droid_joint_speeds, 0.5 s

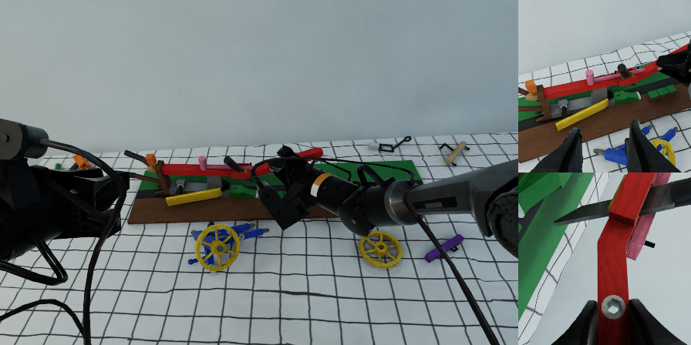R joints 31 120 -65 -10 -35 -100, 469 13 98, 76 58 -29, 3 41 91, 16. L joints -17 40 -41 -4 30 5, 247 209 296, 84 -31 -44, -35 -94 0, 23. Camera -9 26 550, 72 3 -70, 0 -100 -5

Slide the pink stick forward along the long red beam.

[-0.09, 0.05, -0.10, -0.35, 0.01, 0.25, 0.99, 0.00, 0.00, 0.00, 0.00, 0.00, 0.00, 0.76]
